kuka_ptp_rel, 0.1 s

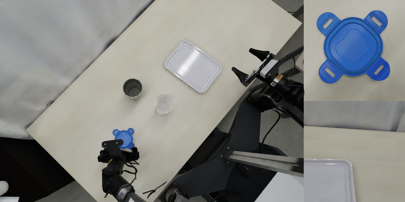R joints -3 -1 -1 -2 19 -5, 179 -304 207, 97 -2 -25, 0 -100 9, 99. L joints 17 93 -45 -33 40 82, 302 308 94, 26 -25 -93, -66 -75 2, 99. Camera 240 174 965, 13 -13 -98, -73 -69 -1

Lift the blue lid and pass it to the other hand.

L: PTP_REL {A1 -1.96, A2 2.73, A3 -0.57, A4 -1.73, A5 -2.64, A6 0.42}
